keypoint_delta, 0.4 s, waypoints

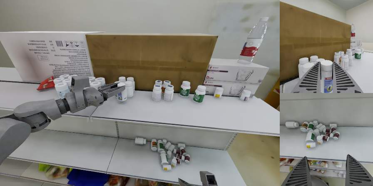R 282 725 292, -1 74 67, 100 2 -1, 119. L -99 256 508, 72 4 69, 69 0 -72, 37. Base. Camera 855, 0 50 87, 100 0 0

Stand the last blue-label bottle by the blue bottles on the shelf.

R500500500500500500500500500 L507508506495501505504501495 B500500500
